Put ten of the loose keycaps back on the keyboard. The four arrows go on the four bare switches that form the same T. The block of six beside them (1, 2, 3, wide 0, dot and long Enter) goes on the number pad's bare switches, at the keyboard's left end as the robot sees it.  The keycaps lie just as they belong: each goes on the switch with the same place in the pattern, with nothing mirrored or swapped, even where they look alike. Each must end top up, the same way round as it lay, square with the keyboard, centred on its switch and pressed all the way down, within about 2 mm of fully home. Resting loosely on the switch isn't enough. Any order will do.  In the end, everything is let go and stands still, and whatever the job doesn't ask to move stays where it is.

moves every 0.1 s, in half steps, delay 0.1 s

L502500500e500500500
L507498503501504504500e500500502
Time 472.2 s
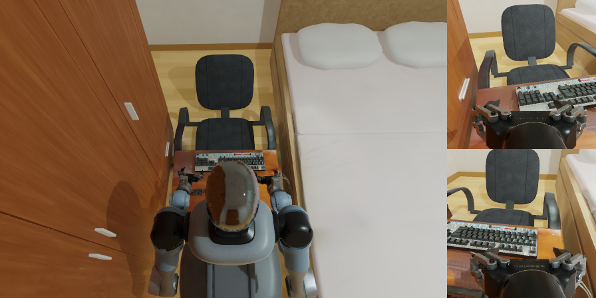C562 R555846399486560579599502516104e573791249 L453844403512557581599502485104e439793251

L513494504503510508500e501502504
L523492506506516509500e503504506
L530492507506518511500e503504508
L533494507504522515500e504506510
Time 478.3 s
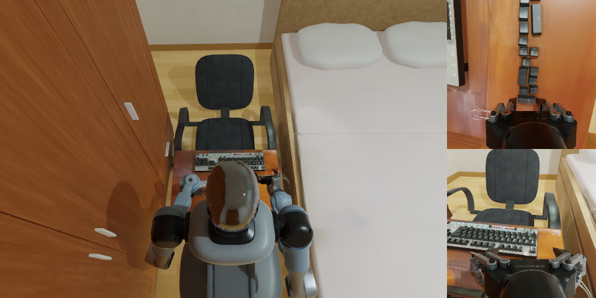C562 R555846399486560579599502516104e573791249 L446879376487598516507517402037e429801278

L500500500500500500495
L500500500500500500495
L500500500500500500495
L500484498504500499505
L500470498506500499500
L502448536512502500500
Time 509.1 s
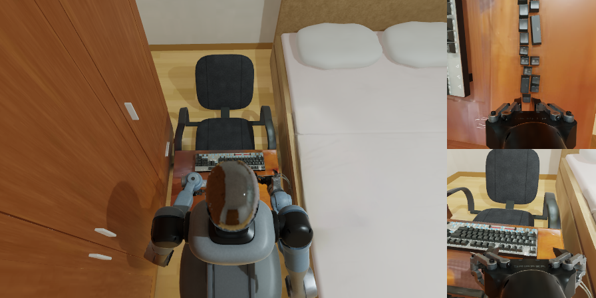C562 R555846399486560579599502516104e573791249 L450878378489598517503517402017e428801280

hold
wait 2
L500486500504500499506
L500470498506500501500
L501448534512500500500
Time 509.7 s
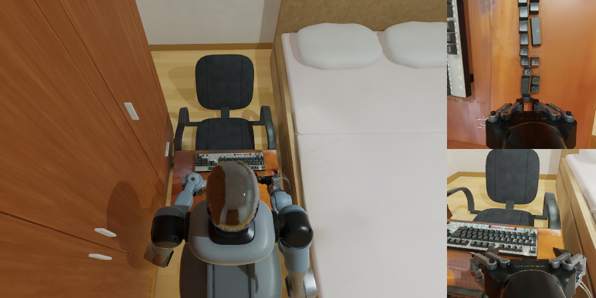C562 R555846399486560579599502516104e573791249 L451877378489598518502519402014e428801281

L505432572516502499500
L507438584514502500500
L506454576508500499500
L507468570504502499500
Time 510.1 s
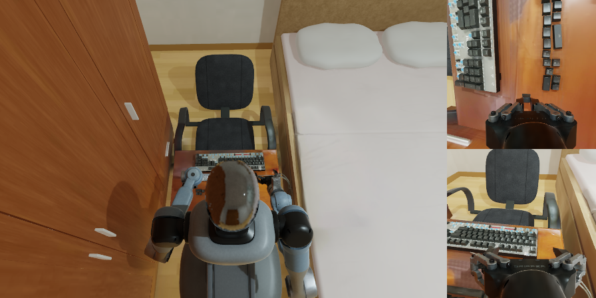C562 R555846399486560579599502516104e573791249 L452865390490596527502527404014e428801286

L503480544
L505490544
L507498556498500498500e496496567
L508492576498500498500e494492588
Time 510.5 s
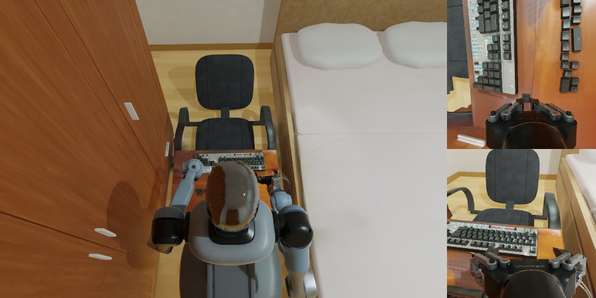C562 R555846399486560579599502516104e573791249 L454862400491596528501528404014e429802295

L496494549
L500502549496500501500
L507512558492500499500
L508508576492500499500e505480594
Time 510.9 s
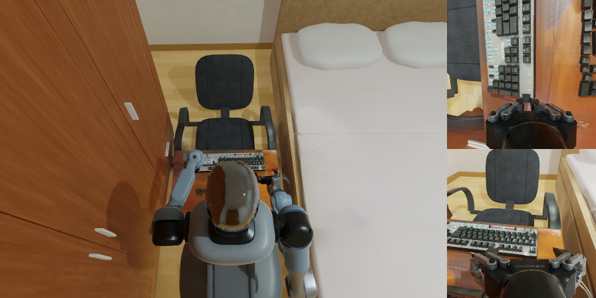C562 R555846399486560579599502516104e573791249 L455862411492596526501526404014e429801308

L503506546494500501500e488480565
L493510546492500503500
L500518553486500502500
L504514562486498500500
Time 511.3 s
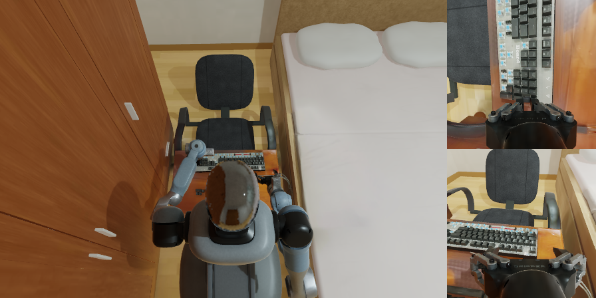C562 R555846399486560579599502516104e573791249 L457864422492597521500521402014e431797323

L503512546488498500500e502464575
L499516533488498502500e495462570
L491514532489498506500
L496512527488498504500
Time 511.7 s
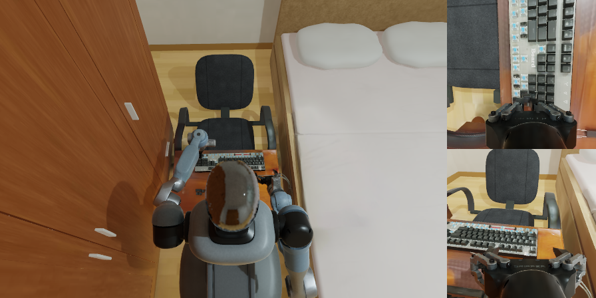C562 R555846399486560579599502516104e573791249 L458866431492599513501513401014e433791337

L501510520490498502500
L496508515490498502500e499468543
L498508512492498501500e492466542
L489504518495498505500
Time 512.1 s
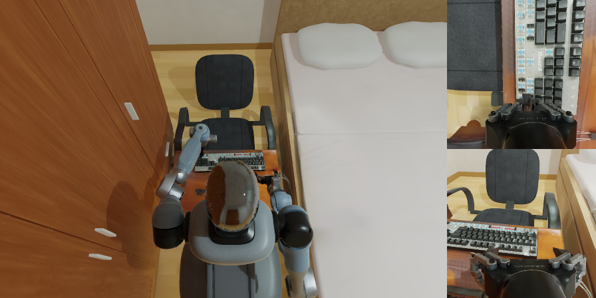C562 R555846399486560579599502516104e573791249 L460868434492599506501506400014e437786346

L490506514495498505500
L498506512494498503500
L499504508e501480522
L496500503e492486513
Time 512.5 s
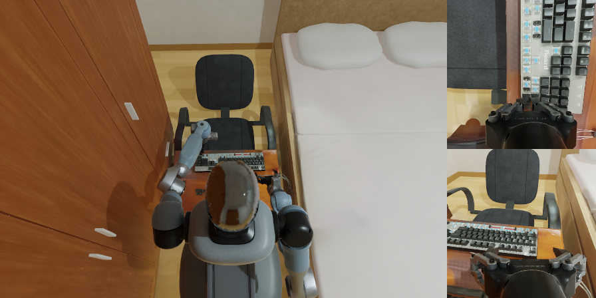C562 R555846399486560579599502516104e573791249 L461869437490600502502502400014e438782351

L488500502
L492500501
L494500501
L496498501
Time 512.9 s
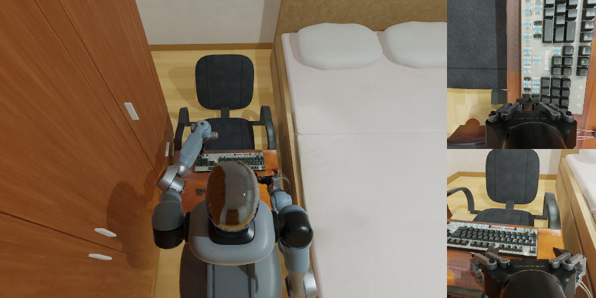C562 R555846399486560579599502516104e573791249 L459870437489599502502502400014e437780352

L496498501
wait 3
L498502498
L496502499
L498502498
L500504498e487490508
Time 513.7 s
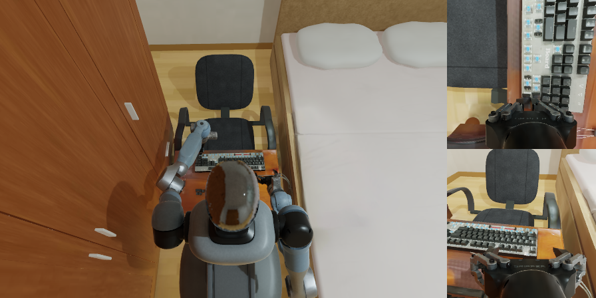C562 R555846399486560579599502516104e573791249 L458869437489599502503502400014e437780353

L502506498e487488508
L494506501
L502508498
L500510498
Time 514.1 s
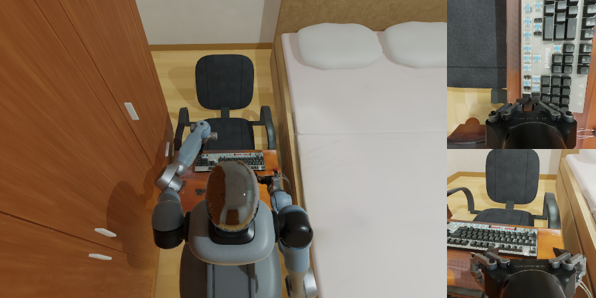C562 R555846399486560579599502516104e573791249 L458870437489599502502502400014e435779353

L502510498e493490507
L501512496e491488509
L498510498
L499510496
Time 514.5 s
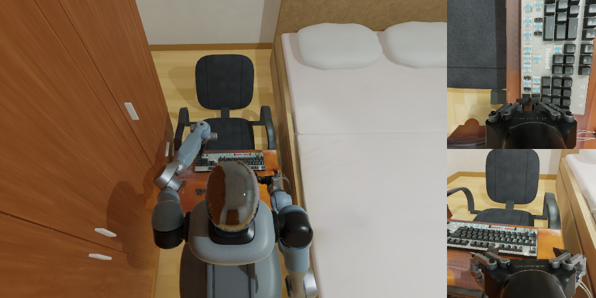C562 R555846399486560579599502516104e573791249 L458872437489599502502502400014e434778354

L500508498
L500506498
L500504498
hold
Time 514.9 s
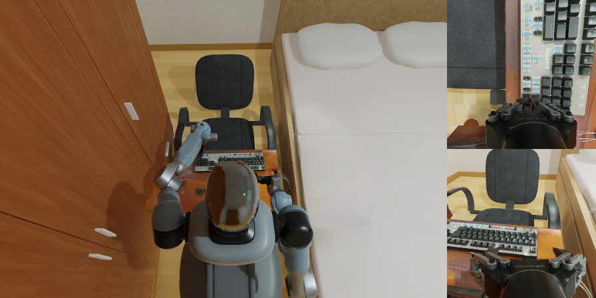C562 R555846399486560579599502516104e573791249 L458872437489599502502502400014e434778354

hold
hold
hold
Le502498502
L500500500e502498502
Le502498502
Le502498502
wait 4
L500500500498498500514
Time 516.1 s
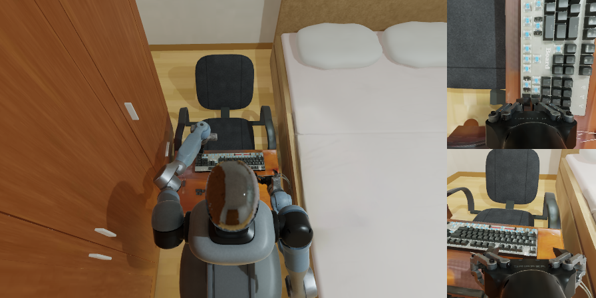C562 R555846399486560579599502516104e573791249 L458872437489599502503502400014e434778354

hold
hold
L502500498500500498494
L502500498500500498492
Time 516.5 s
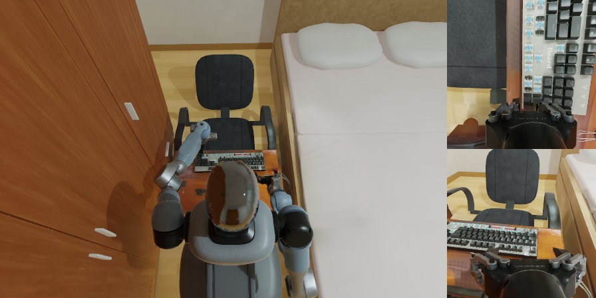C562 R555846399486560579599502516104e573791249 L458872437489599502503502400025e435778355

L502500498500500500494
hold
hold
hold
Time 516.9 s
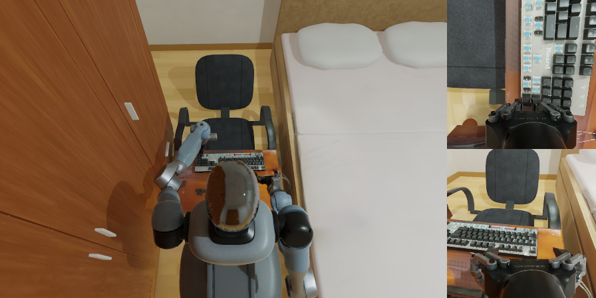C562 R555846399486560579599502516104e573791249 L458872437489599501503502400019e434778354

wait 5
L500492500e496498501
L500478500e490496500
L498472498e486496500
L498482502e492496499
L498494502
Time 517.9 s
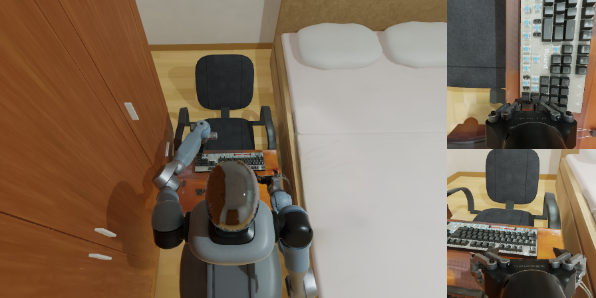C562 R555846399486560579599502516104e573791249 L459869436489599501503502400019e433778354

hold
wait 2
L506494487511494506505
L516488473523490515505
L530486449528492514500
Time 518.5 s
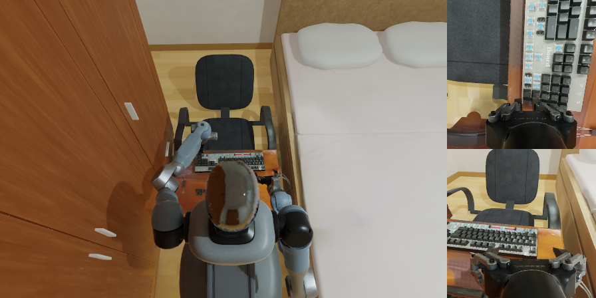C562 R555846399486560579599502516104e573791249 L458867436484599507507508401021e431780350

L537480438532494511500
L531480426525500502500
L537488413517502491500
L515482429517504493500e494548384
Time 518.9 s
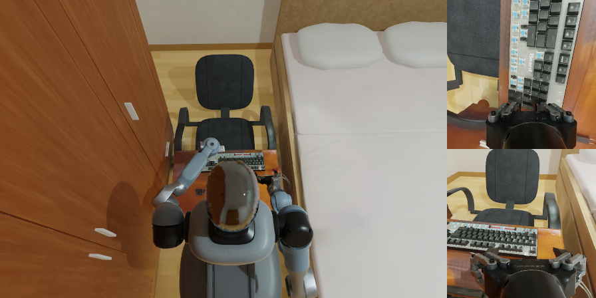C562 R555846399486560579599502516104e573791249 L462864424477594525508527404023e430793331

L509488426513506492500
L504492424509510491500
L498492425509510493500e487518393
L495500428505508493500e504518394
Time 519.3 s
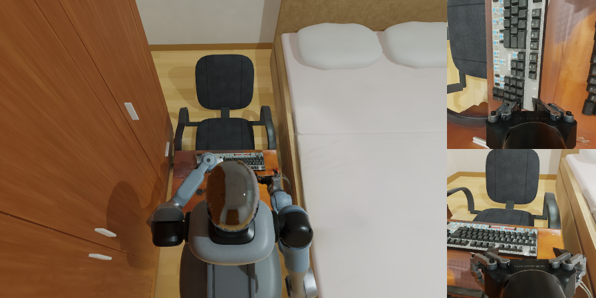C562 R555846399486560579599502516104e573791249 L463861410483592534505535407023e426799311

L498510421499506492500
L489510429499506496500
L485520433495506497500e508502422
L488532435489506498500e523506430
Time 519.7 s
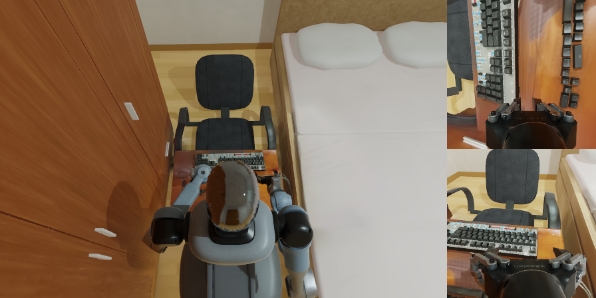C562 R555846399486560579599502516104e573791249 L462863396488593535501536407023e425801294

L489534441489502498500
L490524461492502499500
L491522471490502500500
L492522477490502500500e517504489
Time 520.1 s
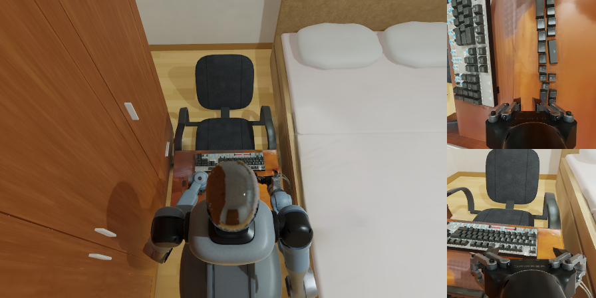C562 R555846399486560579599502516104e573791249 L460869386490595529499529404023e427801284

L493522479490502500500e519504489
L497520478490500500500
L495516483492500499500
L496512488494502499500
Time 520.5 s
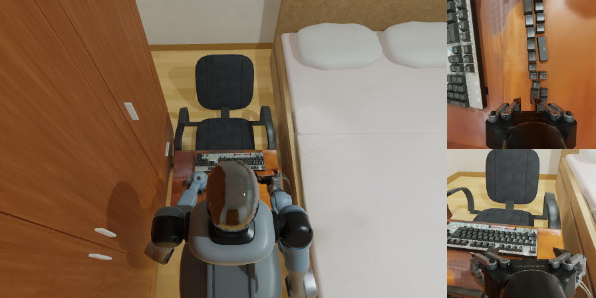C562 R555846399486560579599502516104e573791249 L459873382490597523498523403023e428801283

L496512488
L494512489494500501500
L496512486494500499500
L497508492
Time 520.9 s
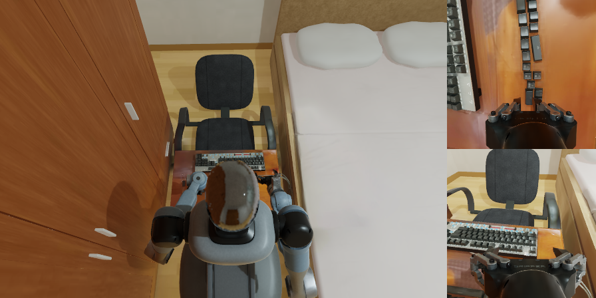C562 R555846399486560579599502516104e573791249 L458875379491598519497519402023e428801283

L495506497
L498504498
hold
hold
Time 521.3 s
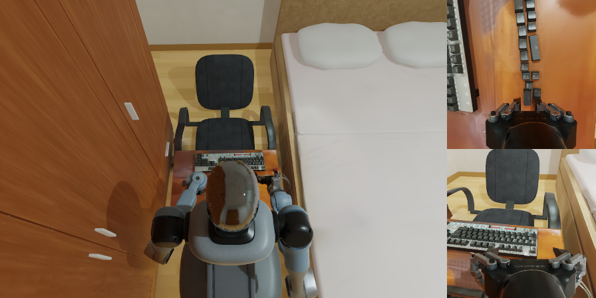C562 R555846399486560579599502516104e573791249 L458875379491598518497518402023e428801283

hold
L498506500498502500500
L498512500
L498512502
L500510502
L503508504
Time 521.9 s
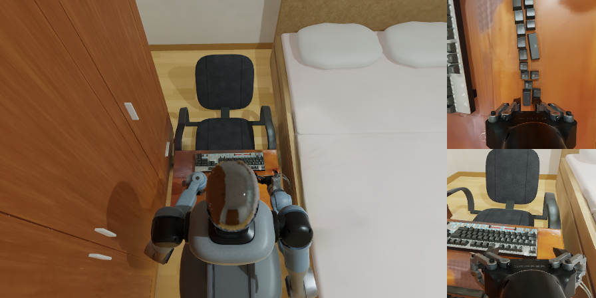C562 R555846399486560579599502516104e573791249 L458877379491598518496517402023e428801284

L503506504
L505502503
L504500501
L504500501
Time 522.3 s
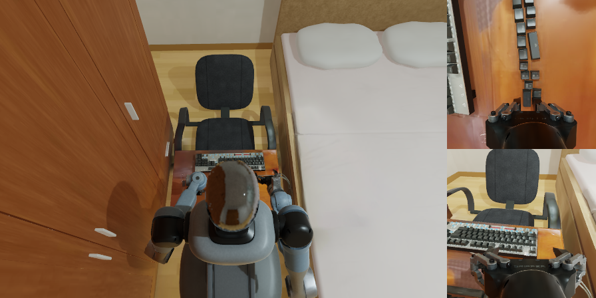C562 R555846399486560579599502516104e573791249 L457878379491598518496517402023e428801284

hold
hold
hold
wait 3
L500500502500500502487
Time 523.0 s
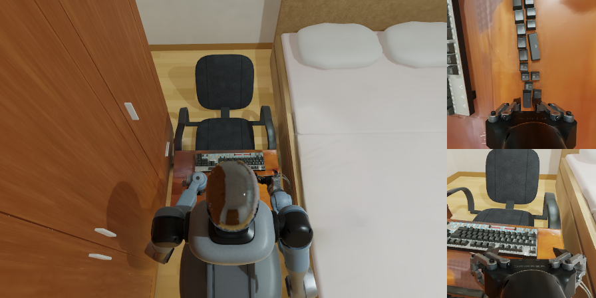C562 R555846399486560579599502516104e573791249 L458878379491598518496517402023e428801284

L500500502500500502487
L500500500500500500490
L498500498500500500495
L498500498500500500495
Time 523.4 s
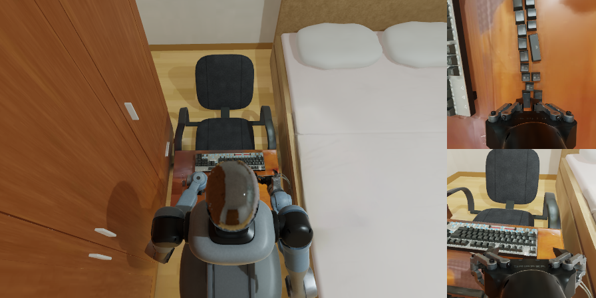C562 R555846399486560579599502516104e573791249 L458878379491598518496518402015e428801284

L498500498500500500495
L498484500504500501505
L498470502506500501500
L508446535512500498500
